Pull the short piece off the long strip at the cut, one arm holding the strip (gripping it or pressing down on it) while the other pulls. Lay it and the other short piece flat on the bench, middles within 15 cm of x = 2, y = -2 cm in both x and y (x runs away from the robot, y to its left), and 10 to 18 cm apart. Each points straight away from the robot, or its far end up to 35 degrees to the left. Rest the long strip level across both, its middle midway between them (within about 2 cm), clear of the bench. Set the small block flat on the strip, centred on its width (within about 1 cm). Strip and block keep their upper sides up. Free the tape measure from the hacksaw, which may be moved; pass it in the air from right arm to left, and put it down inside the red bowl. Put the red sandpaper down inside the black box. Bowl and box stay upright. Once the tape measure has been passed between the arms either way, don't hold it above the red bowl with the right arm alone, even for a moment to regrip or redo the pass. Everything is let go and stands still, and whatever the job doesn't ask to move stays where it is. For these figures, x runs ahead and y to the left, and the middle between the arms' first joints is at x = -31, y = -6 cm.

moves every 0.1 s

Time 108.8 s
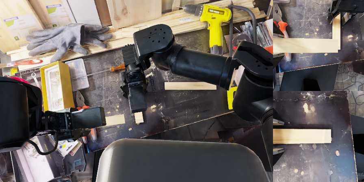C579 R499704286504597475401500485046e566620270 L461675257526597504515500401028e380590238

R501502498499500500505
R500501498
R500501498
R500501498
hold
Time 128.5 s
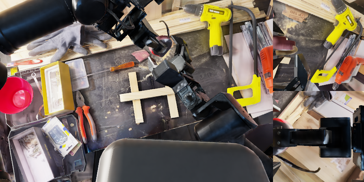C579 R519660315462536585569450552087e596646210 L519662317561579493537464415033e421601280

R527485466 L478494495
R538488471488497502500 L459490490
R546491479476494504500 L446488485
R558483491477496504500 L437492482501495503490
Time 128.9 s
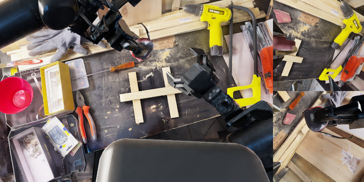C579 R531657304455551574567464565087e605641202 L504659313562579493537463415033e409598275

R562482495478496504500 L435497479502491507490
R560484497480497503500 L434501476502491508490e457495456
R557484500482497502500 L435503476502490508490e460494452
R542488502487498502500 L435504475502490508490
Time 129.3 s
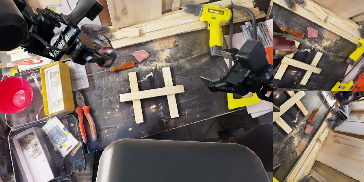C579 R554652298445569547562496578087e615634206 L474658305552585506554473420033e389593255

R531490505492500501500 L434505474502490508490
R514495501496500500500 L435504476502489508490
R506497503e508492502 L435504475502489508490
Re506493500 L434504475502490508490
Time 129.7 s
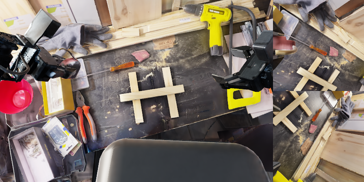C579 R559650298444571543562500579087e619630208 L447659297540590517568483428033e378584233

R503499502 L434504473502490508490
R501499501 L435505473502489508490
L435505472501489508490
L435512473501489508490
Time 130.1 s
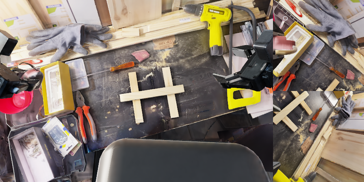C579 R560650299445571544562500578087e619630208 L419660289526593527579495439033e375572212

L437519475501489508490e507470468
L447537480499493505490e504483489
Re505494499 L452551485498498502490
Re506494499 L468557488497499500490
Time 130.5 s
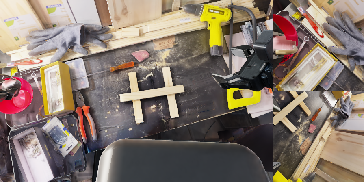C579 R559650299445571544562500578087e620629208 L399675285519593530583501444033e376567208

R503500501 L478557492497498500490
L491546496
L496536496
L500525498
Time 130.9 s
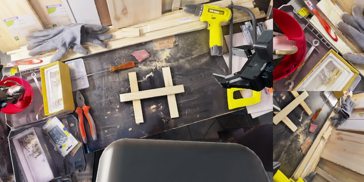C579 R559650299445571544562500578087e620628208 L395690284519594529584500445033e375574214

L500519498
L499510498499500500519
Re504495499 L499505497499500500519
Re504496499 L499502498500500500516
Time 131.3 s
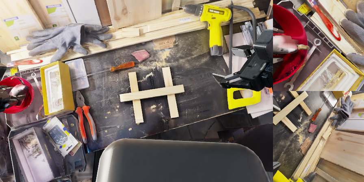C579 R559650299444571544562500578087e621628208 L395694284519594529584500445046e375577216

L499502498500500500505
L499502496
L498502496
L499501498
